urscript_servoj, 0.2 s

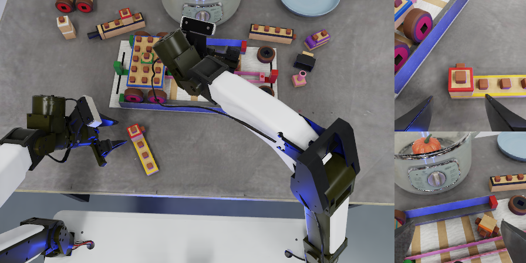R joints 44 115 98 -31 45 44, 454 -31 172, 81 -17 -56, -23 -97 -4, 87. L joints -5 71 35 -24 35 49, 262 183 72, 33 -61 -72, -88 -47 -1, 51. Camera -2 -28 795, 35 2 -94, 3 -100 -1
servoj([0.7701, 2.0039, 1.7035, -0.5388, 0.7909, 0.7619]) # right
rq_move(3) # right
servoj([-0.0808, 1.2326, 0.6043, -0.4196, 0.6112, 0.8504]) # left
rq_move(108) # left

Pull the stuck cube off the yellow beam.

rq_move(0) # right
servoj([-0.0808, 1.2334, 0.6043, -0.4185, 0.6112, 0.8515]) # left
rq_move(112) # left
